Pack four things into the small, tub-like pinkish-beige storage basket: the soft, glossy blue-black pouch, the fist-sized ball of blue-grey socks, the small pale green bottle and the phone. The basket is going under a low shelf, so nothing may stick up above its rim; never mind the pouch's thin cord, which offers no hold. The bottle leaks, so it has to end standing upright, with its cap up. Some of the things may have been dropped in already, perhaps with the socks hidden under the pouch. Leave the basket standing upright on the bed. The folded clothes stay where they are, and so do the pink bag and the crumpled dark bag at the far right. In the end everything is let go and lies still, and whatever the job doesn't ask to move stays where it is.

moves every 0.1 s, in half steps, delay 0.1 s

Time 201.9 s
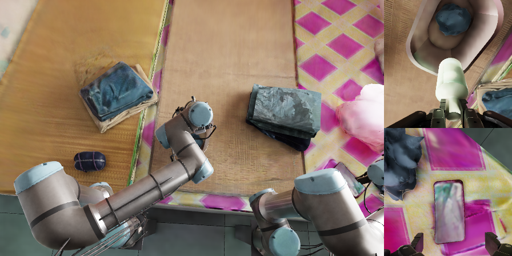C569 R697777298500600500419500442087 L502741364487587548403500475023

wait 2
L502518502
L508564506
L514624507
L512682507
L506716502
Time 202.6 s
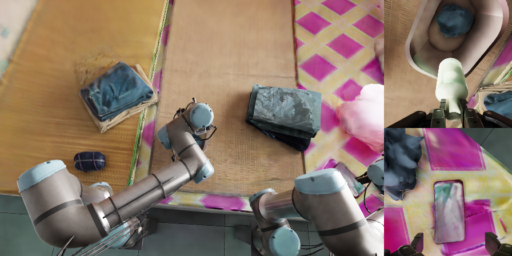C569 R697777298500600500419500442087 L503745365487587548403500475022

L496718496
L490682493
L488626493
L490576493
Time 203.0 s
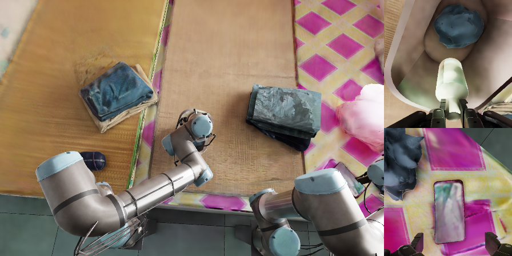C569 R697777298500600500419500442087 L504769365487587548403500475022

L494540496
L496520496
L498510498
L498504498
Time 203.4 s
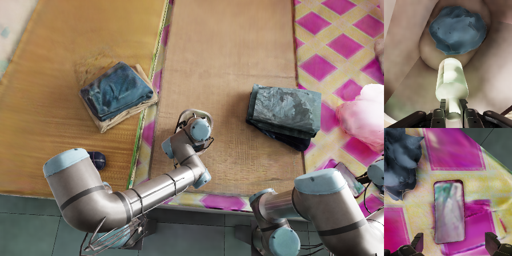C569 R697777298500600500419500442087 L503779364487587548403500475022

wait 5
L500502500
L500506500
L500510500
L500512500
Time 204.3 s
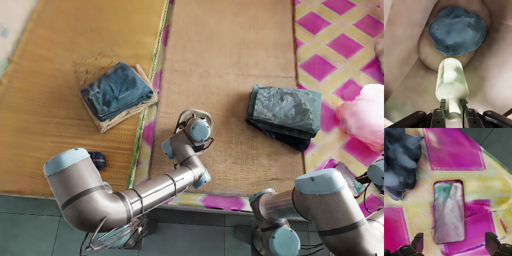C569 R697777298500600500419500442087 L503779364487587548403500475022

L500514498
L500514498
L500512498
L500512500
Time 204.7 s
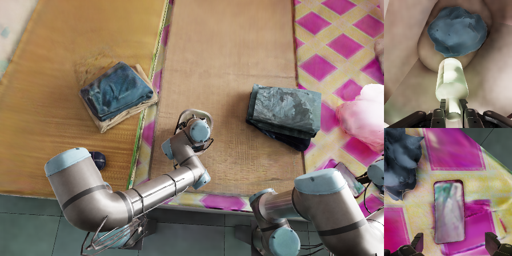C569 R697777298500600500419500442087 L503781364487587548403500475022

L500510500
L500510500
L500510500
L500510500
